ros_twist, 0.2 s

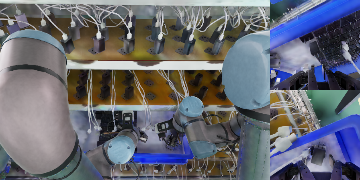R 404 -176 -158, 21 6 -98, -89 42 -17, 64. L 424 -7 -103, 73 -16 -66, 39 90 21, 24. Camera -110 6 661, 71 -2 -70, -1 -100 1

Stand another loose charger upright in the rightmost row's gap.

right_twist: {linear: {x: 0.004, y: 0.002, z: -0.020}, angular: {x: 0.00, y: 0.00, z: 0.00}}
right_gripper: {position: 0.064}
left_twist: {linear: {x: -0.024, y: -0.006, z: 0.021}, angular: {x: 0.15, y: -0.28, z: -0.37}}
left_gripper: {position: 0.024}
